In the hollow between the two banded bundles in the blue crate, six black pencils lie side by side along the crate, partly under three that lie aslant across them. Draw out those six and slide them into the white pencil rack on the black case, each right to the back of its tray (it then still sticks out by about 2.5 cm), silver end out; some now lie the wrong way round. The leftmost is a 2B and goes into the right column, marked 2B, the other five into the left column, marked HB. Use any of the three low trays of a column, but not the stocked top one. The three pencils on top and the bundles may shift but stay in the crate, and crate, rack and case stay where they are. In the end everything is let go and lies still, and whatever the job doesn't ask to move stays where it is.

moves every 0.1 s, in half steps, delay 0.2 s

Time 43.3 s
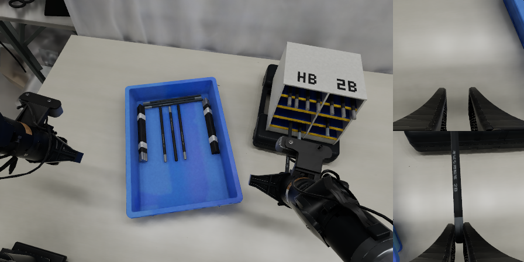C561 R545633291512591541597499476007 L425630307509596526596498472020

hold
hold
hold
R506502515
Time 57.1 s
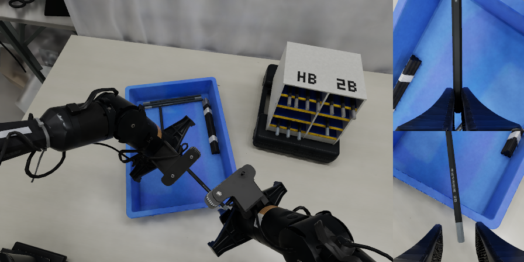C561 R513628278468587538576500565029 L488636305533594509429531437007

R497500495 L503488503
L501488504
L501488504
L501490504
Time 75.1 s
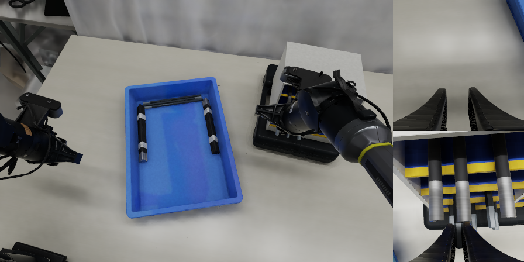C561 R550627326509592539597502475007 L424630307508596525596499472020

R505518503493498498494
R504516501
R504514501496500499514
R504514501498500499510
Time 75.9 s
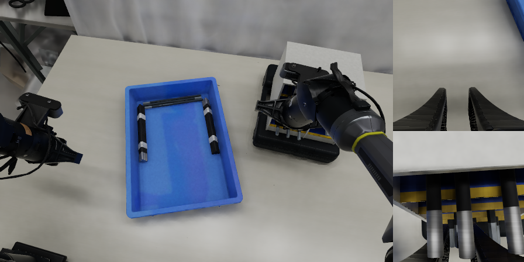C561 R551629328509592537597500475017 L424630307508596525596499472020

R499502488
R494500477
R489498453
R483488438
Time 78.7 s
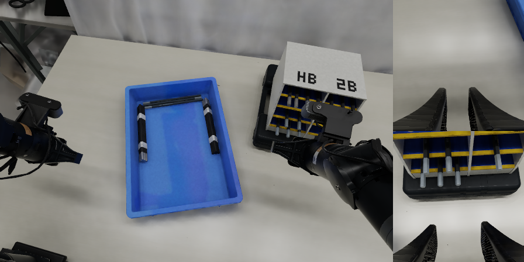C561 R555621304513586550597499476039 L424630307508596525596499472020

hold
hold
hold
hold
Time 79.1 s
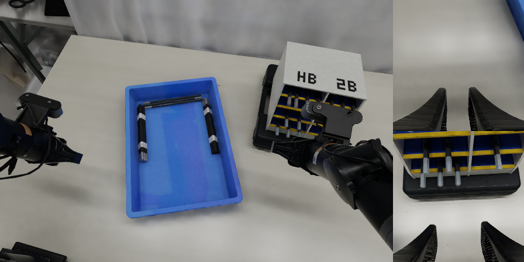C561 R555621304513586550597499476039 L424630307508596525596499472020

done
